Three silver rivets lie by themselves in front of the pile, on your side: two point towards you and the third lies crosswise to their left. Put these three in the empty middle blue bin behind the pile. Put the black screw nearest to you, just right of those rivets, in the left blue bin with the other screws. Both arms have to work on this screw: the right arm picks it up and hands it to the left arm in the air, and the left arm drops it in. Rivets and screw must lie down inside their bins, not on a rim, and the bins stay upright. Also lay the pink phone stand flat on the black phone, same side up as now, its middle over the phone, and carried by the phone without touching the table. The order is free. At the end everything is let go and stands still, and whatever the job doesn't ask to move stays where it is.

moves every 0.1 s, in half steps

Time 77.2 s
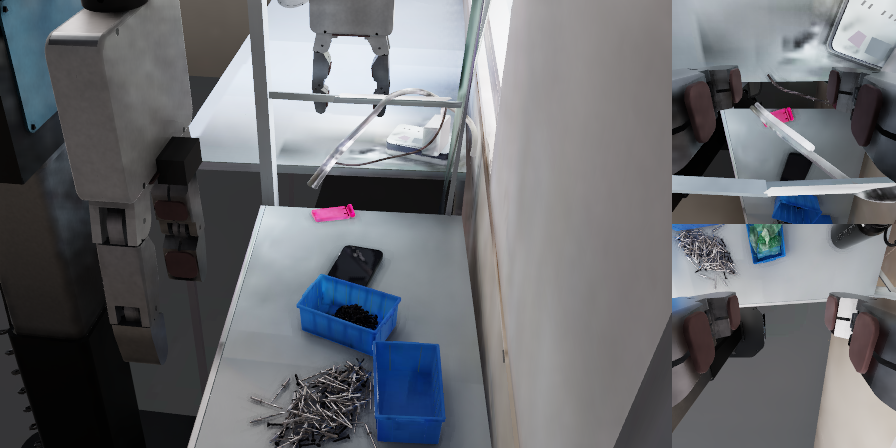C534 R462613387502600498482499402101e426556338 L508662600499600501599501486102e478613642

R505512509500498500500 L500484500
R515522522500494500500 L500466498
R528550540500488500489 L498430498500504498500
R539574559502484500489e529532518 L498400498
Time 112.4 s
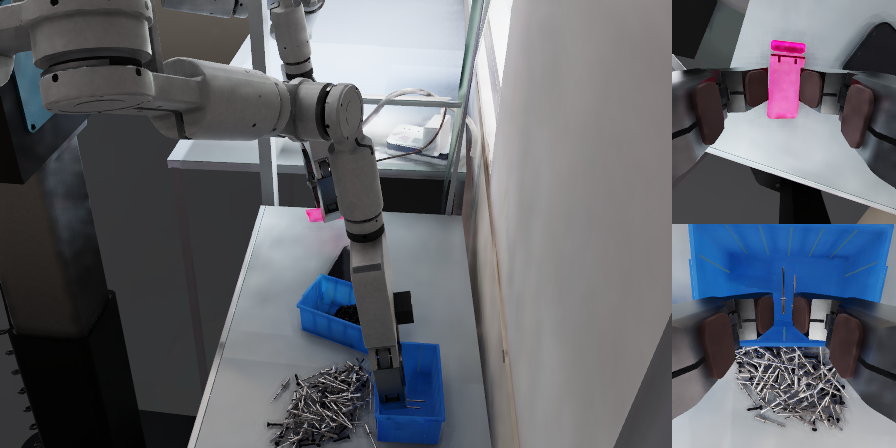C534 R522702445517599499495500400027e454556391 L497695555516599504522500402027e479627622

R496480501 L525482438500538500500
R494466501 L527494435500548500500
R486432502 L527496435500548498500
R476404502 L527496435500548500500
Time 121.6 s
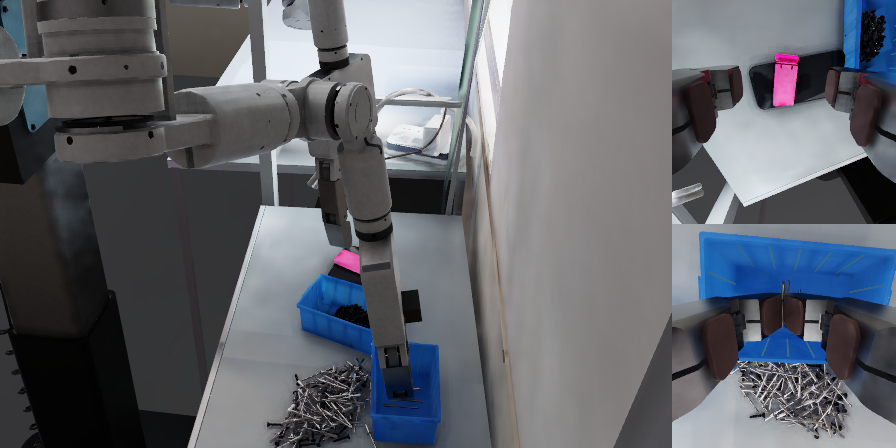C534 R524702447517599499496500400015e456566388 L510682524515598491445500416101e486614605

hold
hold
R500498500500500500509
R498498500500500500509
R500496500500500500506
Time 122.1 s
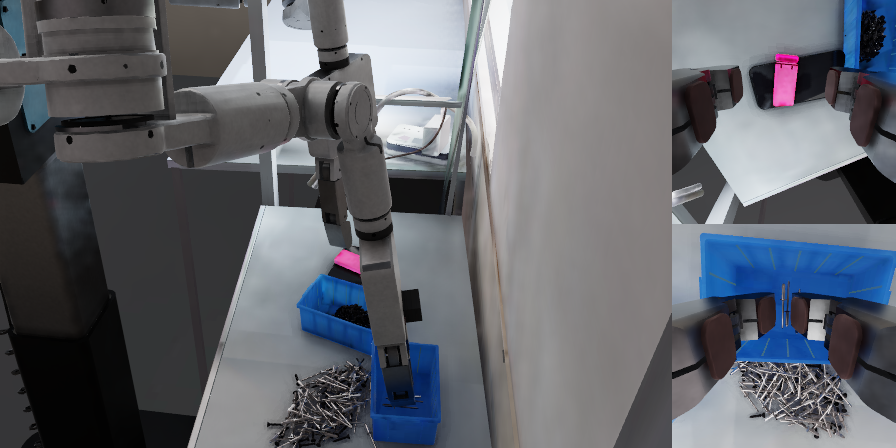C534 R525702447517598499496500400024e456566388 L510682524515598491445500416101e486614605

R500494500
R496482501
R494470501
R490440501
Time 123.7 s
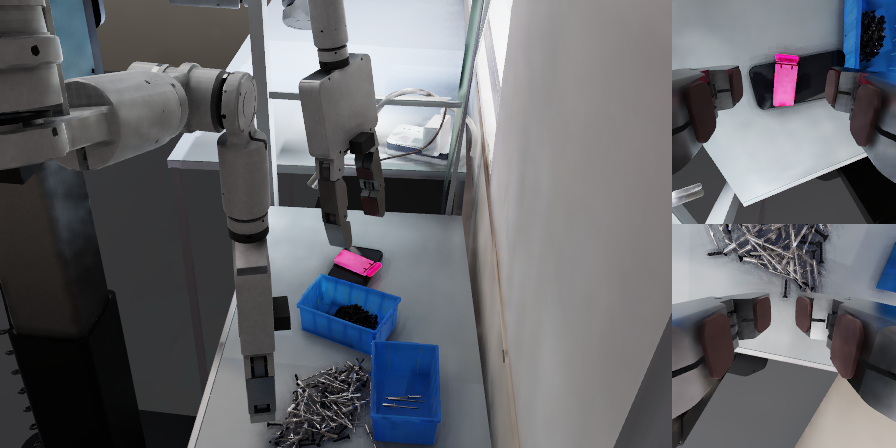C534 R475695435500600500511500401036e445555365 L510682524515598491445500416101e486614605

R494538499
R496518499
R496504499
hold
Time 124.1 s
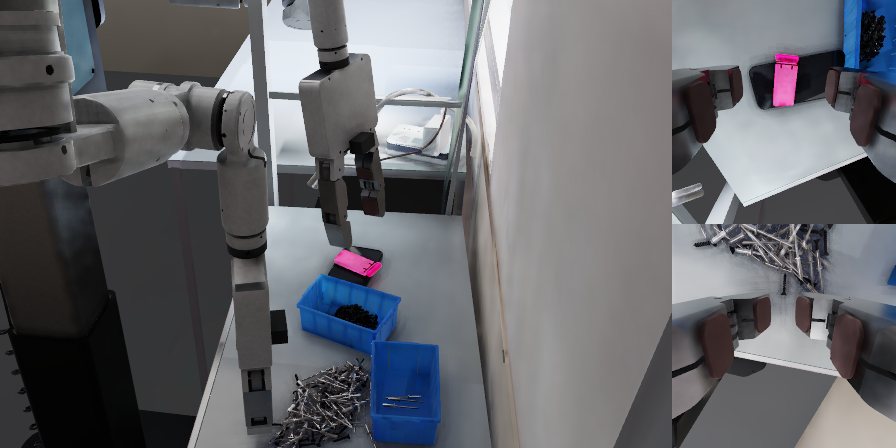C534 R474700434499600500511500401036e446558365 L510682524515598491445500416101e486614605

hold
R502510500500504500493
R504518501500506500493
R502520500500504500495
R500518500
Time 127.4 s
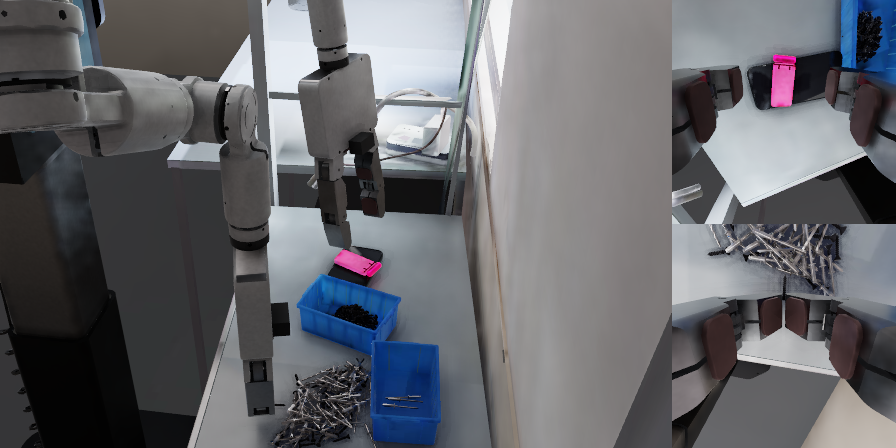C534 R475701438500600500508500400013e447552371 L510682524515598490445500417101e488607609

L499500504
L499502506
L496502501
hold
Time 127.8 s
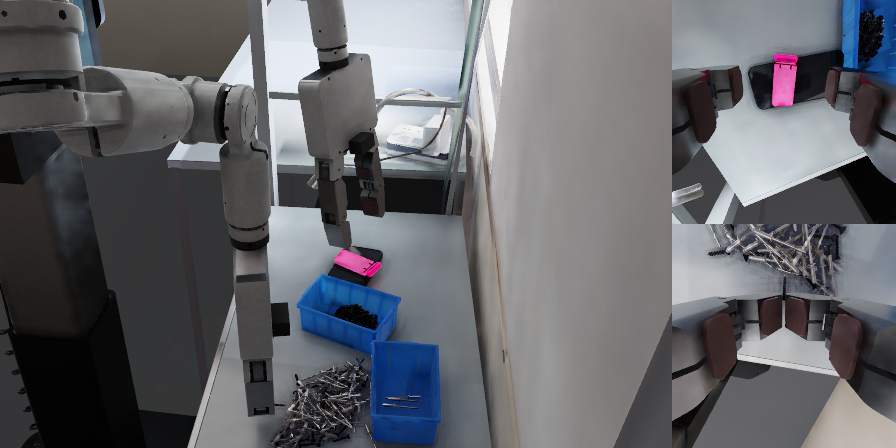C534 R475701438500600500508500400013e447552371 L510682524515598491445500417101e489603611

hold
hold
hold
hold
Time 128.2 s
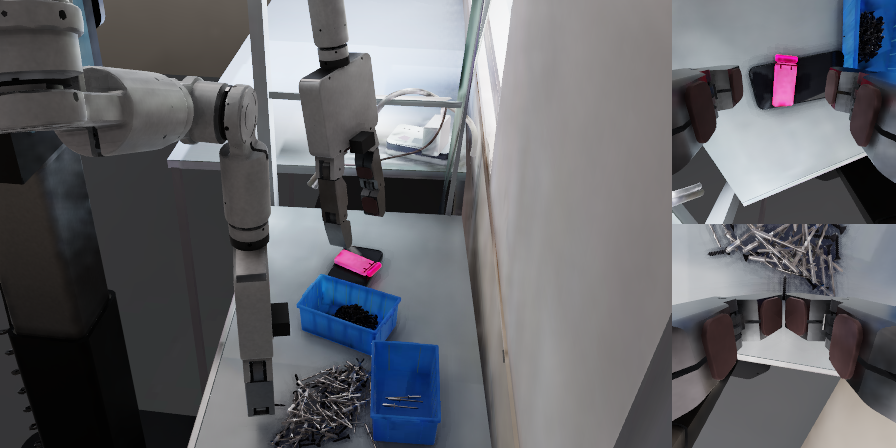C534 R475701438500600500508500400013e447552372 L510682524515598490445500416101e489602611

R501490510500496500500 L486500500497474510500
R501480520500492500500 L472500502495448521500
R500456544502482500500 L460500502494430527500e489546477
R499438565500474500500 L452500503493416533500e485560482
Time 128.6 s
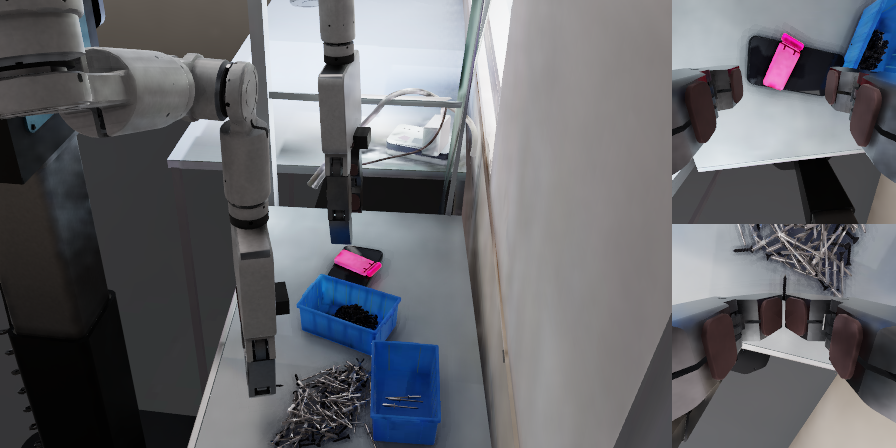C534 R474694444499600500518500402013e447550375 L504682525503600491488491401101e488607609

R497444589501460496500 L447500500491414536500
R492454608505448493500 L452500501491414534500
R487470617507442493500 L452500503490414532500
R483486620507440491500 L450500505491414534500
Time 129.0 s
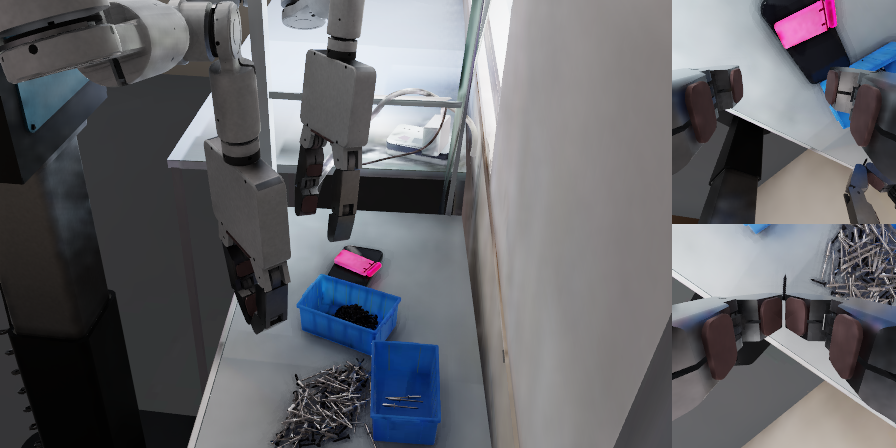C534 R473685467504600504556501417013e450548388 L493681526487597480557491418101e484618613

R479492620507440491500 L453502499491414534500
R479492620507438493500 L459504494491414534500
R492494608505448493500 L458512476495454519500
R500496597505460493500 L457520458499492504500
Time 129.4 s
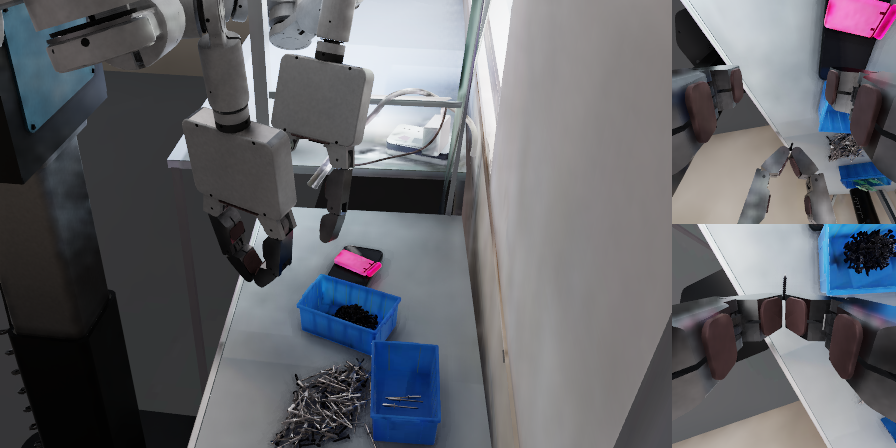C534 R471684491507599511585500447013e453551402 L484683522482593468588501453101e478629618

R512498583504480497500e514540555 L468516458
R521500572e513546559 L479512467
R516502554 L489506483
R511502537 L495502497
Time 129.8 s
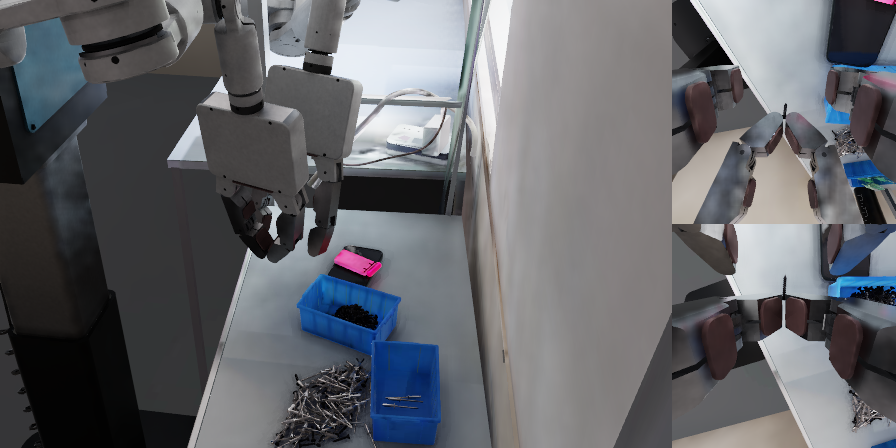C534 R475684505507599512588500452013e454558412 L480685516482593467588501453101e478630614

R507500517
R501500504e503514504
Re504514499
hold
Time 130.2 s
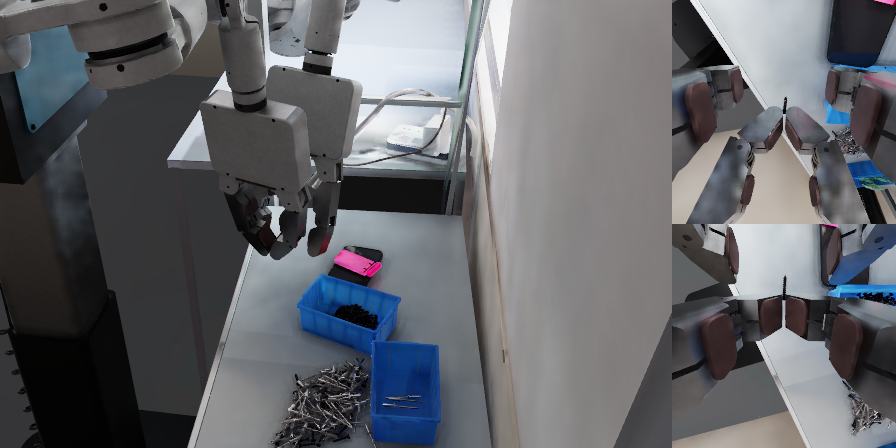C534 R475684506507599512588500452013e455560414 L480685516482593468588501453101e478630614

hold
hold
L497500494
L496500488
L497502492
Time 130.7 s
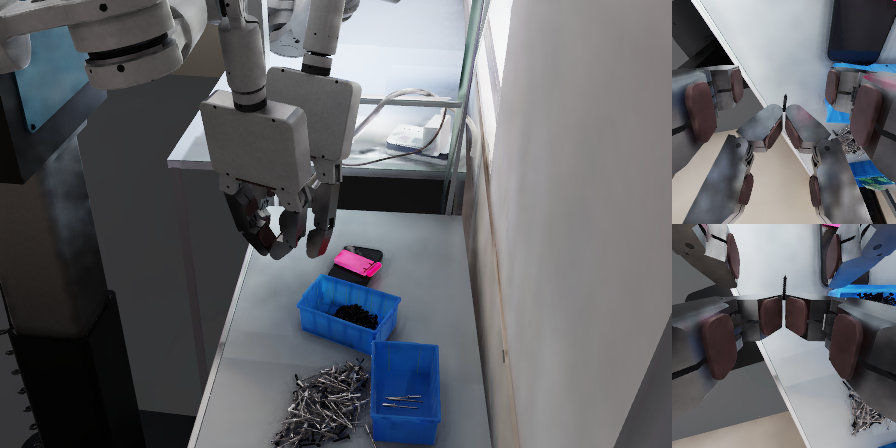C534 R475684506507599512588500452013e455560414 L480685515482593468588501453101e478630614

hold
hold
hold
L500500498500500500466
L499498496500500500466
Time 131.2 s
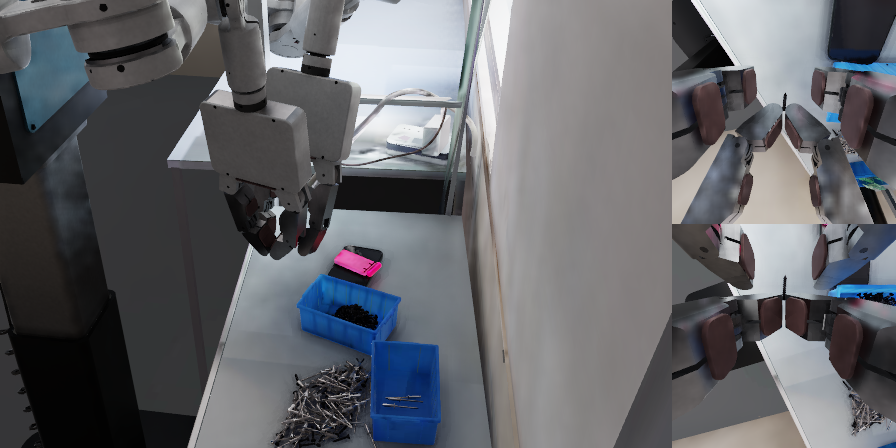C534 R475684506507599512588500452013e455560414 L479685515482593468588501453069e478630613

L500498498500500500474
L500500500500500500477
L500500498500500500490
L500500498500500500491
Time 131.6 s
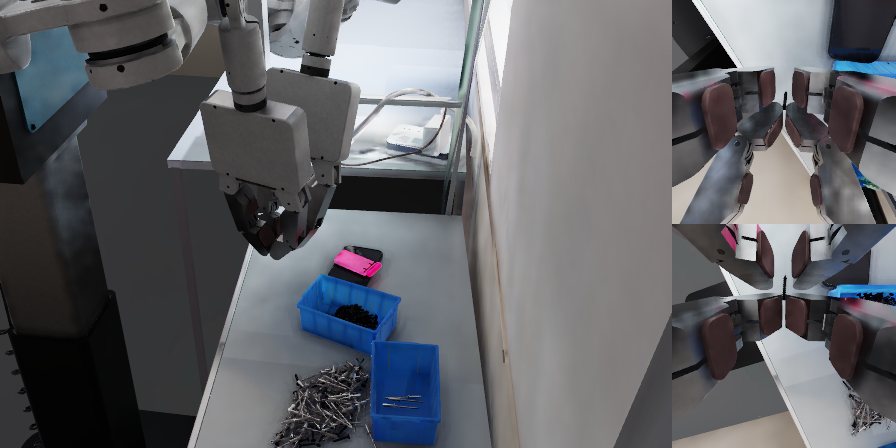C534 R475684506507599512588500452013e455560414 L479685515482593468588501453029e478630613

L500500500500500500496
L500500500500500500492
hold
L500500498
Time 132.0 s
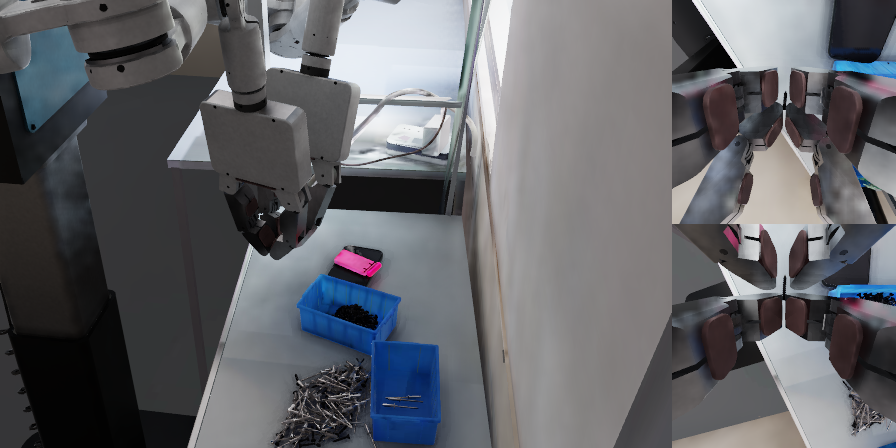C534 R475684506507599512588500452013e455560414 L479685515482593468588501453024e478630613

L500500498500500500496
hold
hold
L500500498
L500500498500500500496
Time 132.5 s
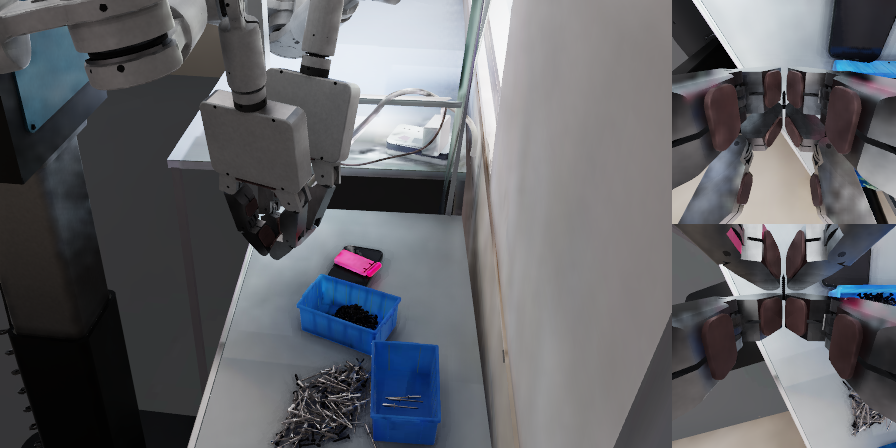C534 R475684506507599512588500452013e455560414 L479685514482593468588501453020e478630613

hold
L500502500
L498502500
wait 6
R500498500500500500518
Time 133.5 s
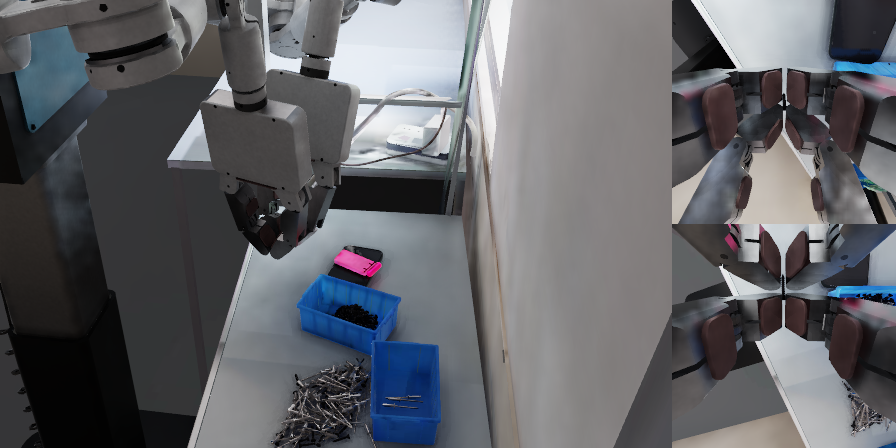C534 R475684507507599512588500452013e455560414 L479686515482593468588501453016e478631613

R500498498500500500518
R495496493500498500526
R492492487500498500519e506512483
R488486475500500500530e506510471
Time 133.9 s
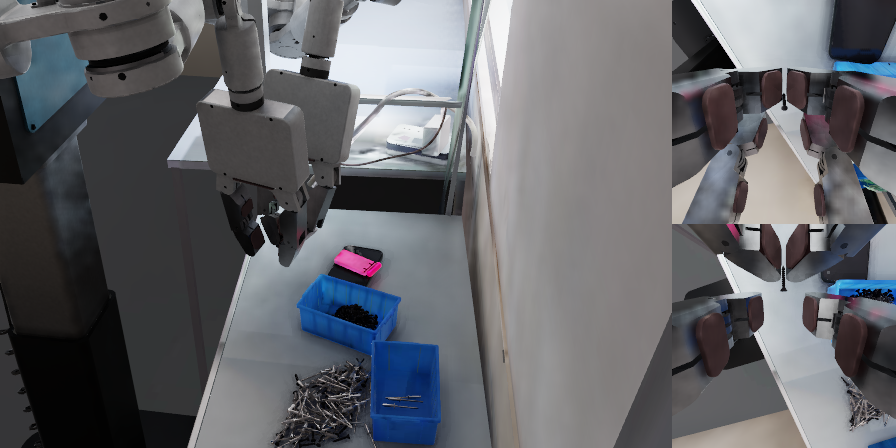C534 R474682504507599512588500453061e455561411 L479686515482593468588501453016e478631613

R481486466500500500525
R480490460500500500532
R480492458500500500525
R488496475500500500507
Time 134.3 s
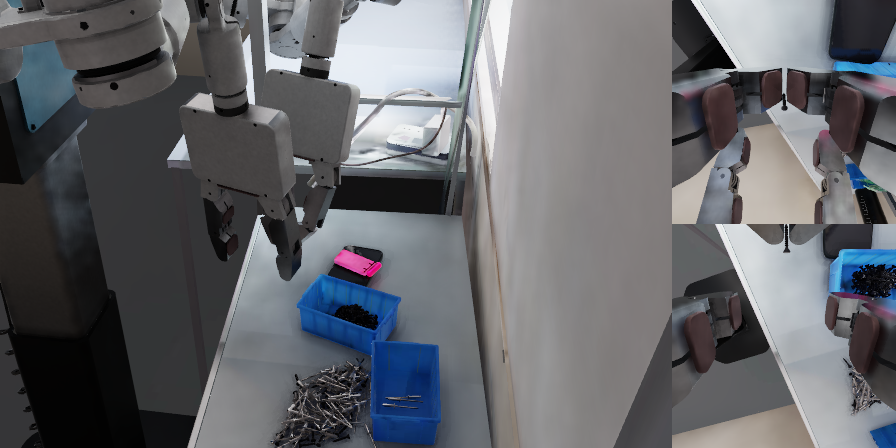C534 R470681497506599512588500453101e455559403 L479686515482593468588501453016e478631613

R499498494e503508492
hold
hold
hold
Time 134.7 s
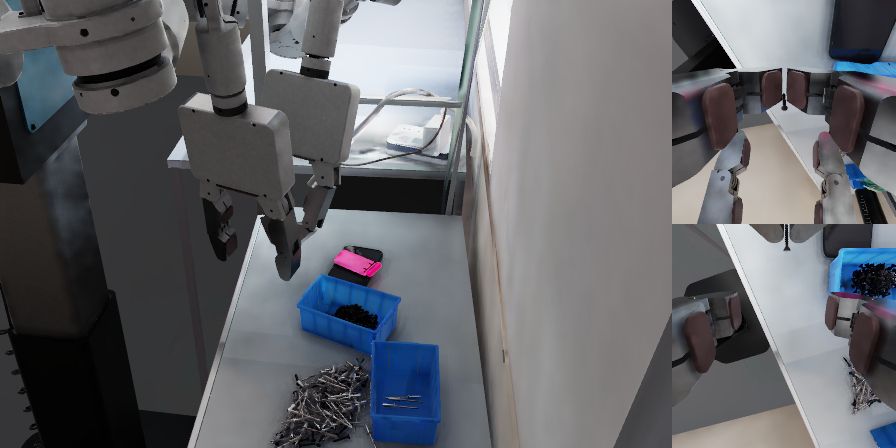C534 R469680496506599512588500453101e455560402 L479686515482593468588501453016e478630613

hold
Le511480521
Le520458538
L505502503e522448541
Le522442543
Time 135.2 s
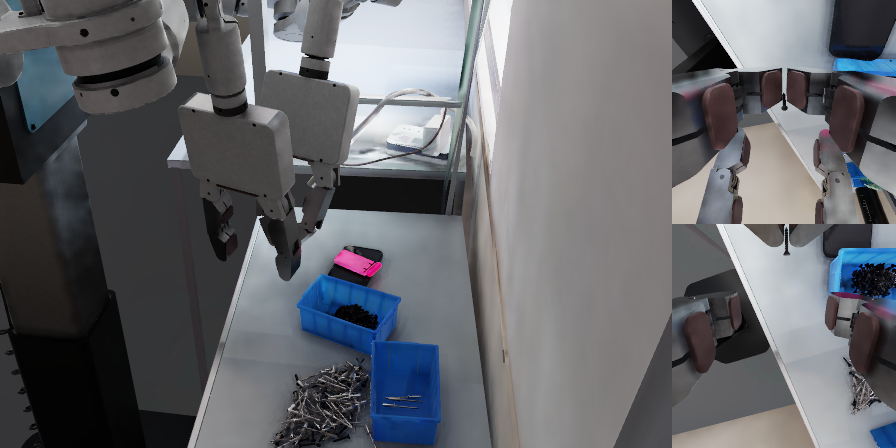C534 R469680496506599512588500453101e455560402 L479685514482593468588501453016e481624618

Le518450538
hold
hold
hold
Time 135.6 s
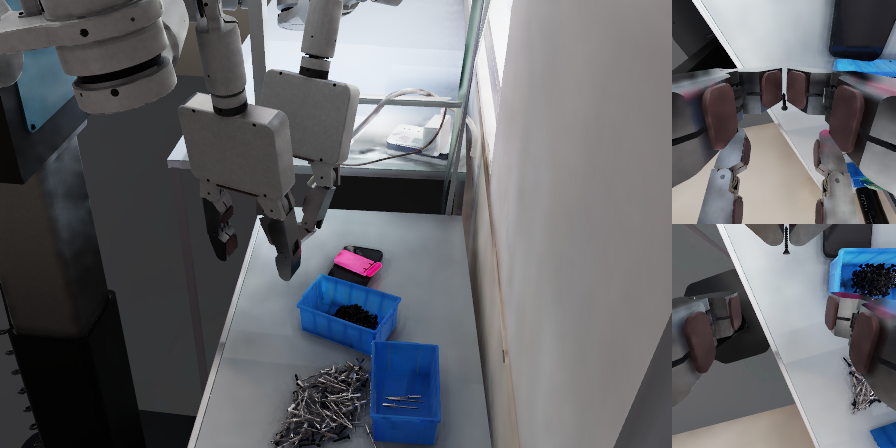C534 R469680496506599512588500453101e455560402 L479685514482593468588501453016e482621620

hold
R500496486498508502500 L509496493498498500500
R500490472496514503500 L518494483496498501500
R502480443493526505500 L537490462492494503500
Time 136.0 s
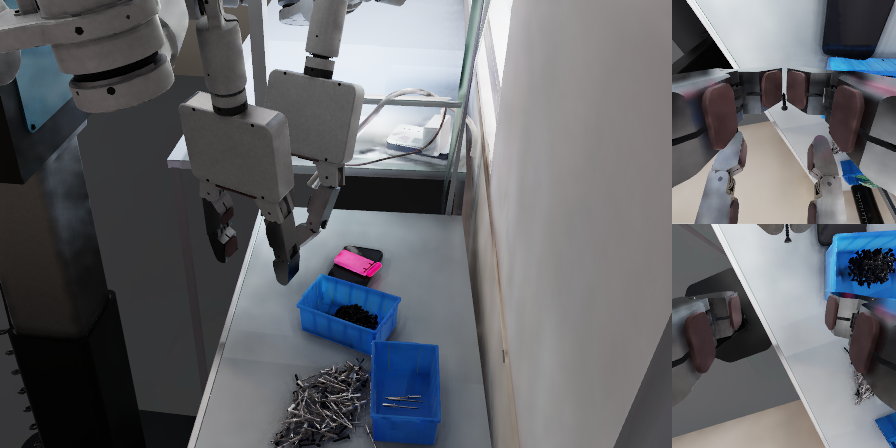C534 R469679491505599509584501445101e455558400 L482684511482592465589500454016e483619620

R504472417491538507500 L555486445491488505500e501512465
R505468410491540507500 L569494433489486506500e498518456
R505466410489540508500 L573502419485486506500
R505476437493530505500 L570514425487486506500
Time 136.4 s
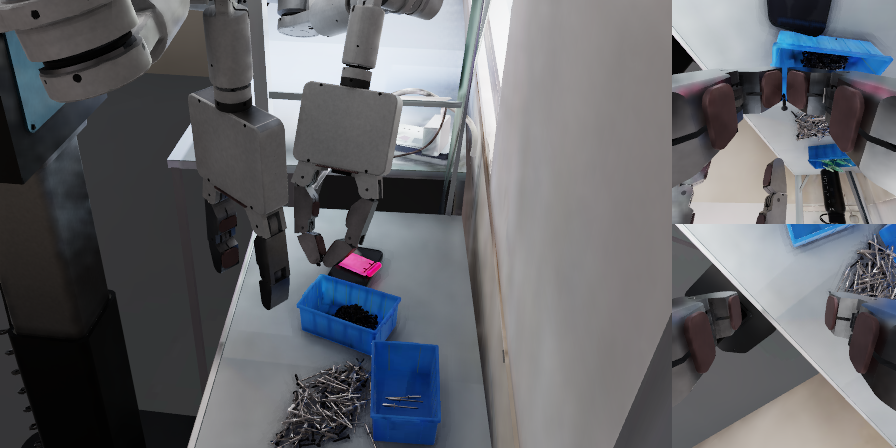C534 R469673473501600501564500423101e453553393 L498684496482588455593500464016e483622612

R505486463496518503500 L565524434489486506500
R501494482498508502500 L542538455492490503500
R501498496 L521548477
L511540490e488526488
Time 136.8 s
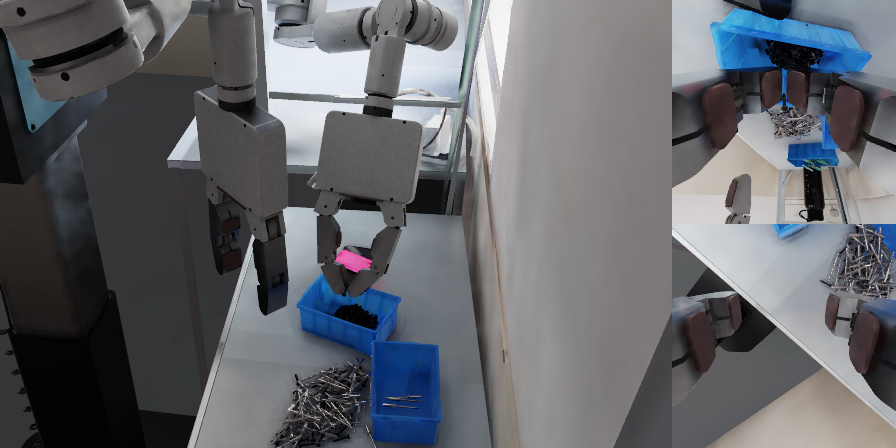C534 R469671469500600500560500420101e452551391 L506692488484585451595500469016e481625608

L504530497e487524492
L500514498
hold
L504498497
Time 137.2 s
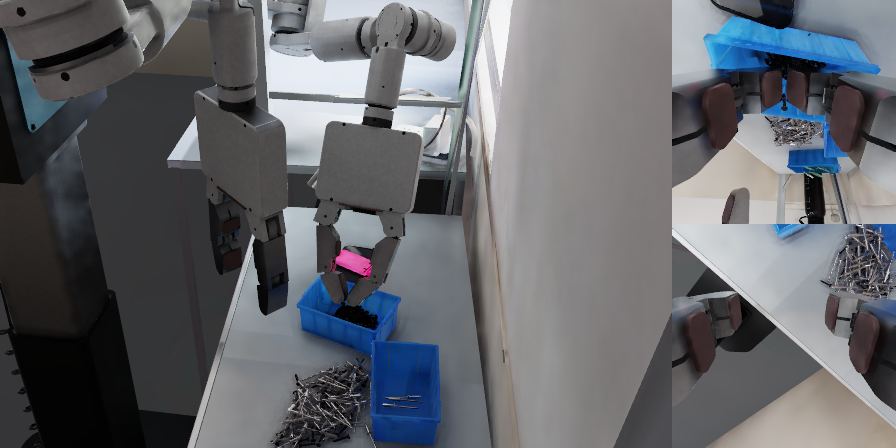C534 R469671469500600500560500420101e452551391 L505696488483585451595501469016e480628607

L504498497
L504498499
hold
hold
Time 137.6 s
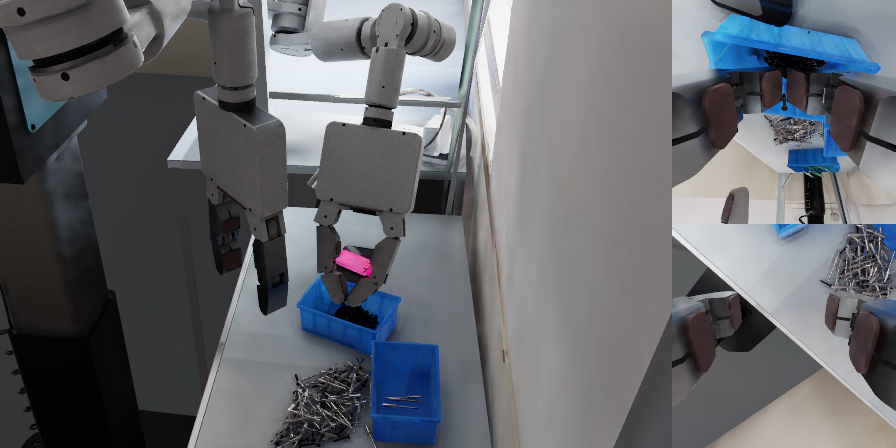C534 R469671469500600500560500420101e452551391 L505695488483585450595501469016e480628607

hold
hold
L500500500500500500511
L500498500500500500511
L500494500500500500513
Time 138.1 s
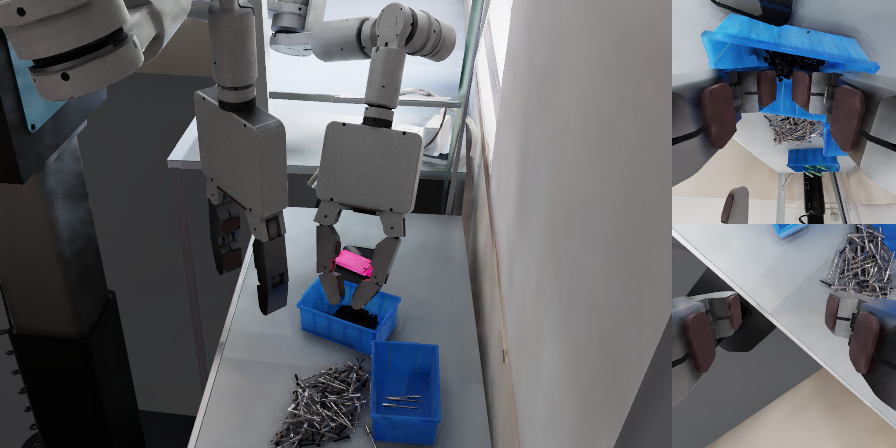C534 R469671469500600500560500420101e452551391 L505695488483585450595500469030e480628607

L500492500500500500512
L500474500500500500516
L500458500500500500517
L502458500498500500519
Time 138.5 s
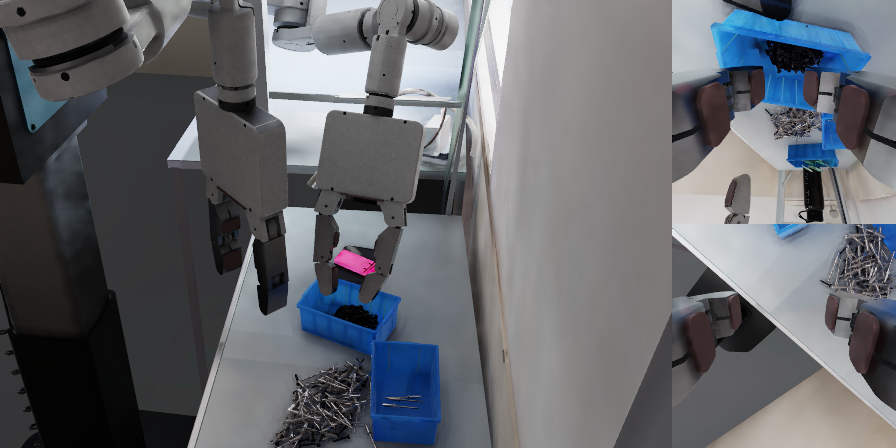C534 R469671469500600500560500420101e452551391 L505690488483585450595501469058e481625606

L502464500500500500515
L484448502500500500530
L468428503500500500526
L472444502500500500516
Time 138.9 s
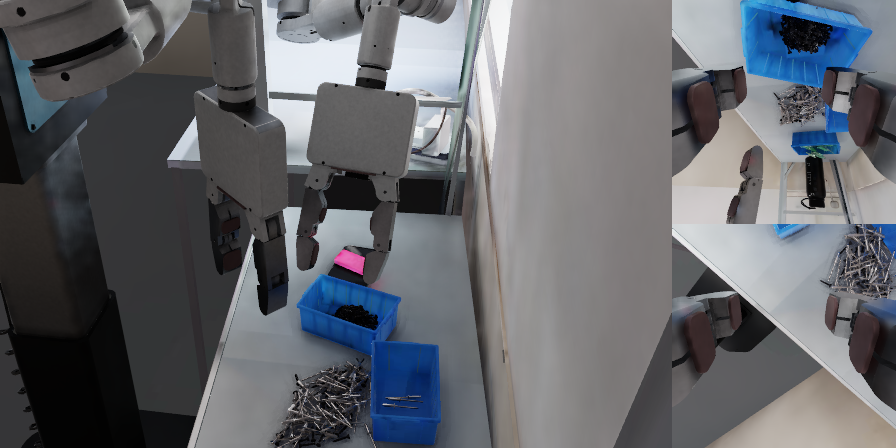C534 R469671469500600500560500420101e452551391 L502679489483585451595501469094e483621607

L482464503500500498508
L490484501
hold
hold
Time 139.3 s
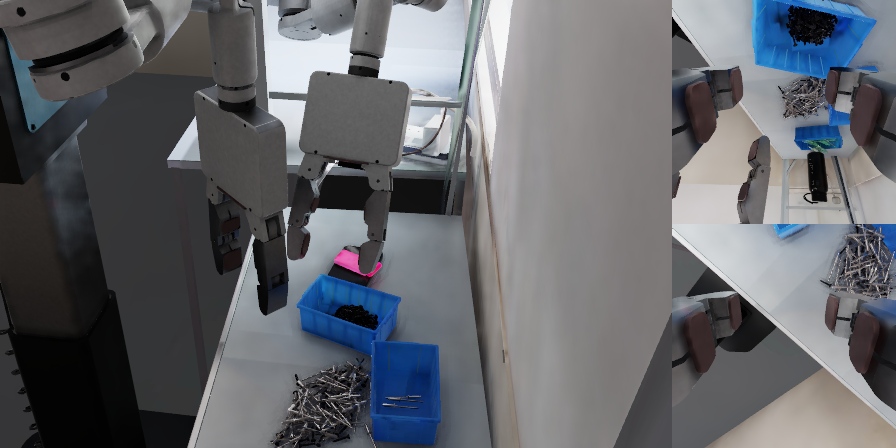C534 R469671469500600500560500420101e452551391 L499675489483585450595501469101e484620607

hold
hold
hold
hold
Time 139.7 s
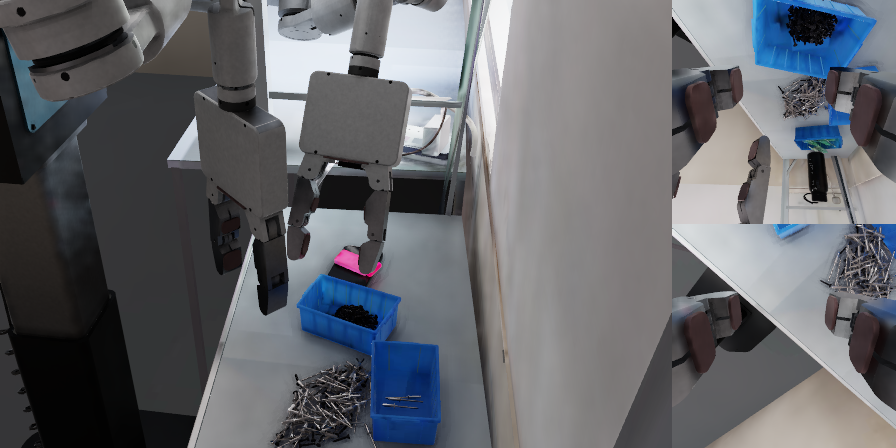C534 R469671469500600500560500420101e452551391 L499675489483585450595501469101e484620607

hold
hold
hold
hold
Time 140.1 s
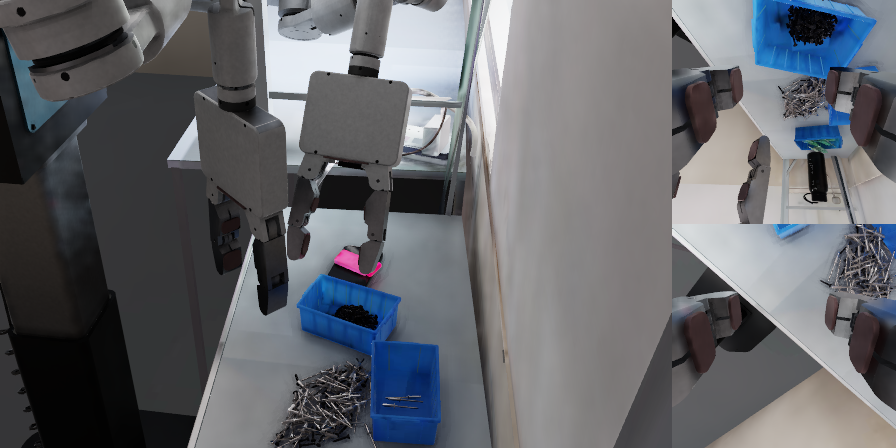C534 R469671469500600500560500420101e452551391 L499675489483585450595501469101e484620607

hold
hold
hold
hold
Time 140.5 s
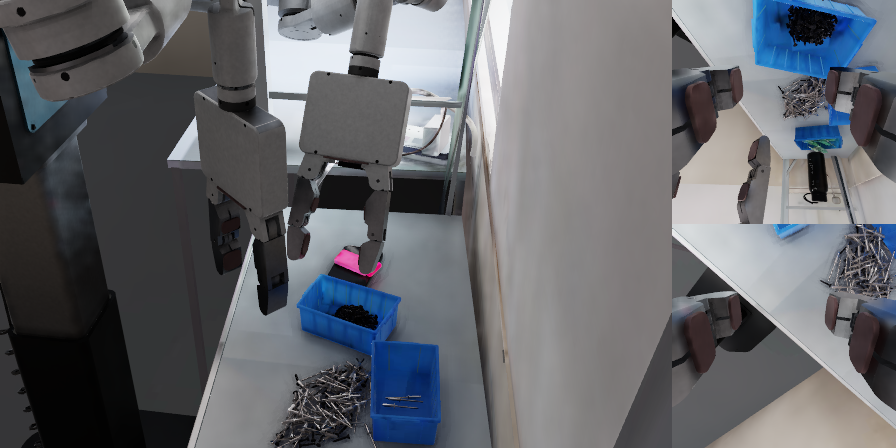C534 R469671469500600500560500420101e452551391 L499675489483585450595501469101e484620607

done
